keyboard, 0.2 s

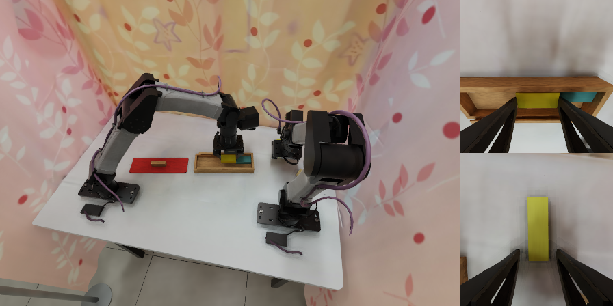R 210 687 513, 2 91 40, 100 0 -4, 53. L -5 669 488, 1 100 -1, 100 -1 0, 58. Camera 707, 0 80 60, 100 0 0

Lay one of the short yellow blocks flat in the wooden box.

R> x13 L> a1 r2 i1 z14
